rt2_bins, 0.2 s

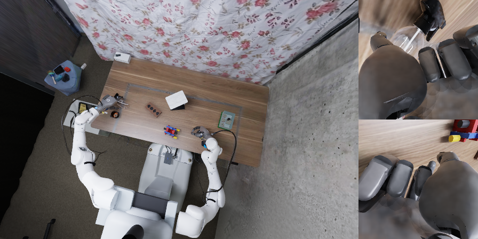R 476 -145 100, -22 74 -63, -69 34 64, 10, tips -23 -160 231, -22 -177 230, 0 -139 141, 17 -145 132, 34 -150 121. L 570 520 44, 23 2 -97, 96 -14 23, 83, tips -53 123 236, -54 222 233, -8 139 139, 10 147 132, 30 150 125. Camera 310 -83 1305, 19 5 -98, 25 -97 0

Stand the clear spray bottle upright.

0 128 128 128 128 128 128 228 128 128 128 128 128 128 128 128 128 128 128 128 128 128 128 130 128 125 128 128 128 30 128 128 128 128 128 128 128 128 128 128 128 128 128 128 128
